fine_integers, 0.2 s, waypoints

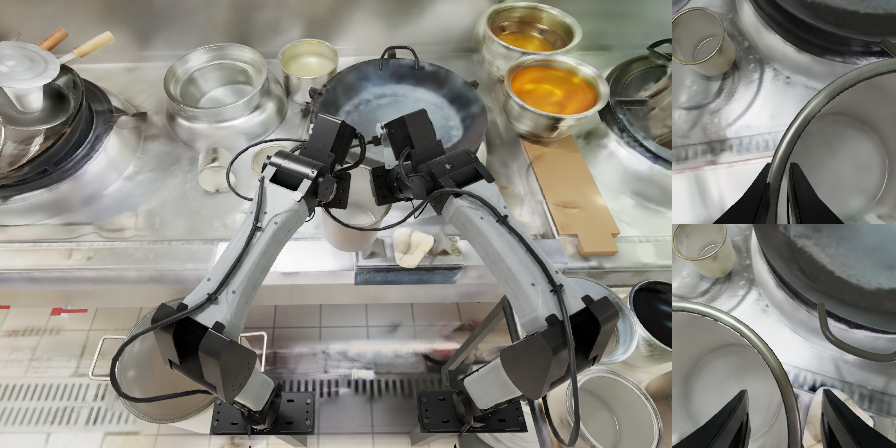R 367 -43 285, 60 23 -76, 30 -95 -5, 43. L 358 77 281, 60 -1 -80, -13 -99 -8, 10. Camera -111 40 859, 56 2 -83, -1 -100 -3
36718,-4331,28452,-27869,-4021,-10053,4293,35761,7723,28127,-29404,2257,-9825,1021

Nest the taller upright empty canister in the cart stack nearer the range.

36752,-4315,27460,-27898,-4010,-9632,4420,35758,7742,28121,-29404,2252,-9818,0
